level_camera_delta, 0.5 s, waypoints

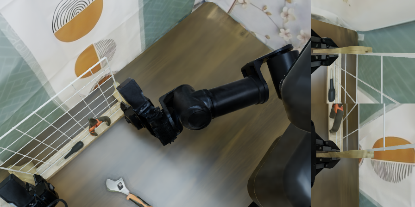R -88 850 283, -47 71 52, 74 1 67, 14. L -346 847 44, -48 70 53, 74 0 67, 14. Camera 944, 0 95 32, 100 0 0

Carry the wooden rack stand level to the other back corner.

R502502502500500499524 L502503499499500499524
